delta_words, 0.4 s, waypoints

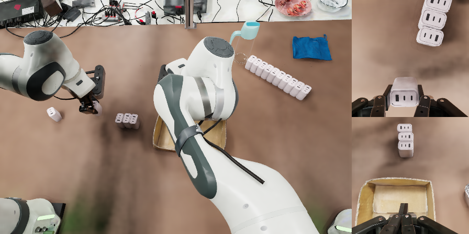R -44 647 352, -34 94 6, 17 0 99, 0. L -363 700 421, 1 100 -1, 9 -1 -100, 44. Camera 782, -5 89 46, 100 5 0

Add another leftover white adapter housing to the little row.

R right 0 L right 57 down 20 near 27 cw 15 tipleft 1 close 40
